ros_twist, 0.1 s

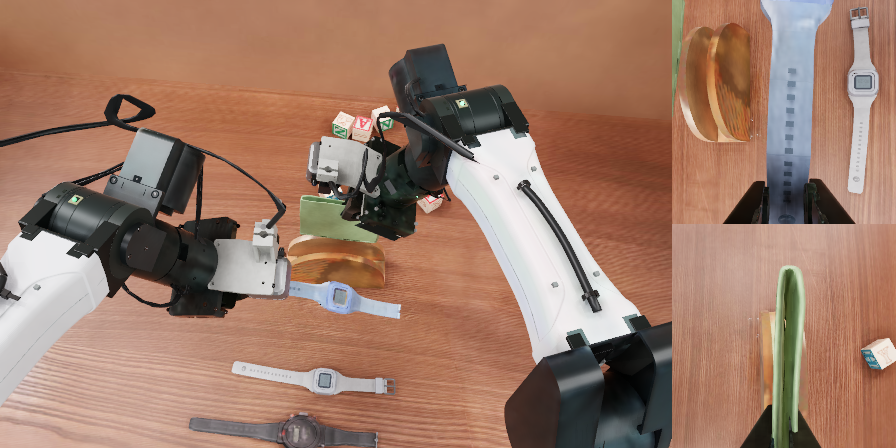R 405 -11 206, 9 51 -85, 100 0 10, 5. L 301 94 195, 19 -50 -84, -98 -1 -22, 16. Camera 40 -17 805, 50 3 -87, 10 -99 2

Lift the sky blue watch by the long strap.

right_twist: {linear: {x: 0.003, y: 0.012, z: 0.001}, angular: {x: -0.04, y: -0.02, z: 0.04}}
right_gripper: {position: 0.000}
left_twist: {linear: {x: 0.000, y: 0.000, z: 0.000}, angular: {x: 0.00, y: 0.00, z: 0.00}}
left_gripper: {position: 0.000}
